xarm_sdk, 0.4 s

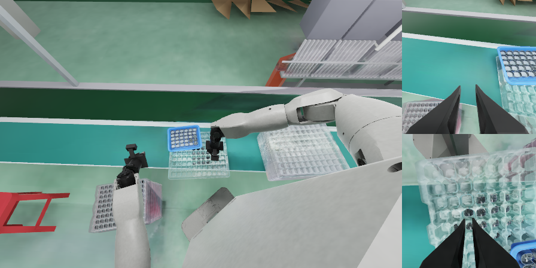R 360 -220 48, -25 22 -94, 67 74 0, 13. L 592 118 143, 65 -39 -65, -52 -86 0, 28. Base. Head -38 63. Camera 185 10 900, 35 -27 -90, -62 -78 -1
right.set_servo_cartesian([360.4, -220.1, 47.9, 179.9, -19.3, 138.1])
right.set_gripper_position(126)
left.set_servo_cartesian([592.3, 117.8, 143.4, 180.0, -49.7, -31.0])
left.set_gripper_position(268)
base.move(0.0, 0.0, 0.0)
head.move(-37.8, 63.1)

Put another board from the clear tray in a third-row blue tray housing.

right.set_servo_cartesian([355.6, -216.4, 38.6, 179.9, -19.6, 138.6])
right.set_gripper_position(118)
left.set_servo_cartesian([592.3, 118.0, 143.3, 180.0, -49.7, -31.0])
left.set_gripper_position(284)
base.move(-0.1, 0.0, 0.0)
head.move(-37.8, 63.2)
